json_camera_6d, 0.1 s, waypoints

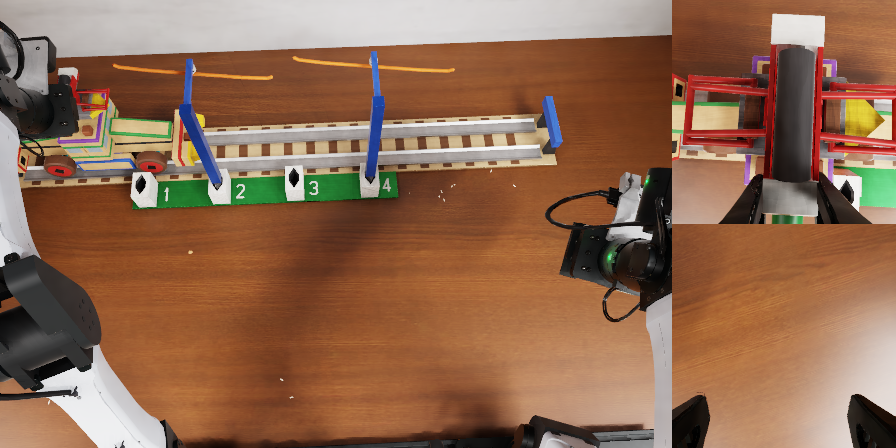R 348 46 744, 12 1 99, 96 27 -11, 68. L -404 -159 817, -7 -14 99, 99 -11 5, 24. Camera 899, 0 -37 -93
{"right": {"position": [0.348, 0.046, 0.744], "rotation": [0.265, -0.964, -0.023, 0.957, 0.265, -0.115], "gripper": 0.068}, "left": {"position": [-0.404, -0.159, 0.817], "rotation": [-0.105, -0.983, -0.151, 0.992, -0.114, 0.051], "gripper": 0.024}}

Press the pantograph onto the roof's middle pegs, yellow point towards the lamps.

{"right": {"position": [0.348, 0.045, 0.745], "rotation": [0.266, -0.964, -0.021, 0.957, 0.266, -0.111], "gripper": 0.068}, "left": {"position": [-0.404, -0.157, 0.822], "rotation": [-0.118, -0.982, -0.145, 0.990, -0.127, 0.053], "gripper": 0.000}}
